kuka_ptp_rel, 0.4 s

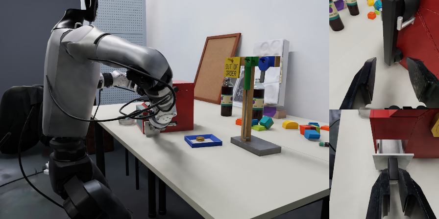R joints -54 -66 87 -11 50 -10 17, 226 -31 38, 14 84 -52, 99 -17 0, 12. L joints -29 50 1 23 -26 13 -67, 349 206 106, 54 -76 -35, -81 -59 2, 41. Camera -95 -803 259, 42 89 -19, 91 -42 -1

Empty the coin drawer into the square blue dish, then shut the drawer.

R: PTP_REL {A1 -1.39, A2 3.13, A3 -0.26, A4 -0.41, A5 0.78, A6 3.12, A7 -2.14}
R: GRIP(0.0)
L: GRIP(41.6)
